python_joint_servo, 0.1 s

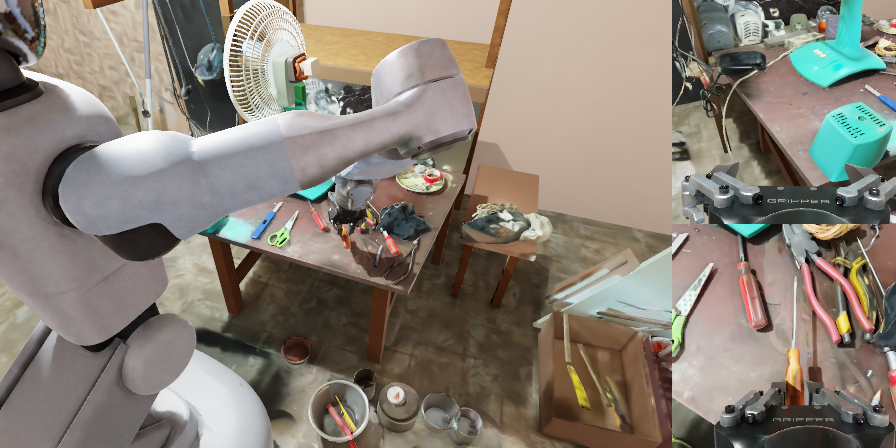R joints 52 43 -116 101 105 -25 5, 503 -208 54, 29 24 -93, 62 -78 -1, 19. L joints 111 -78 -73 -136 -18 32 39, 300 336 138, 79 -20 -58, -26 -96 -2, 103. Camera -199 -592 766, 66 38 -65, 50 -86 0
right.servo_j([0.903, 0.758, -2.022, 1.759, 1.825, -0.445, 0.082])
right.gripper.move(0.019)
left.servo_j([1.942, -1.354, -1.271, -2.372, -0.306, 0.561, 0.689])
left.gripper.move(0.103)

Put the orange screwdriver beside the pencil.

right.servo_j([0.913, 0.737, -2.023, 1.826, 1.984, -0.415, 0.255])
right.gripper.move(0.000)
